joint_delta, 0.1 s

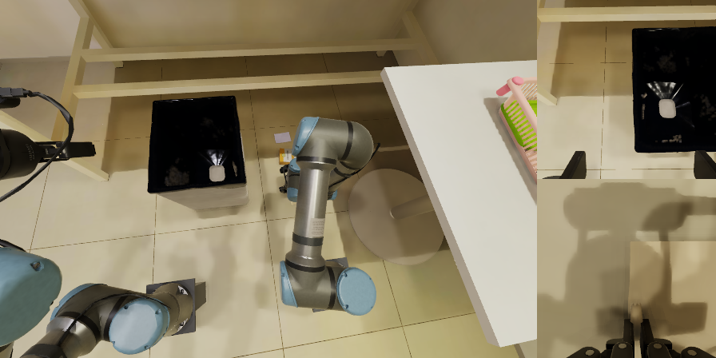R joints 77 -21 114 -176 -92 -22, 458 -255 -701, -10 -1 -99, 16 -99 0, 8. L joints 72 -126 111 -101 -80 -16, 373 345 80, 49 0 -87, 0 -100 -1, 88. Camera 112 -12 512, 34 -10 -93, -13 -99 6

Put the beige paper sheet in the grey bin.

R503489507505500503492
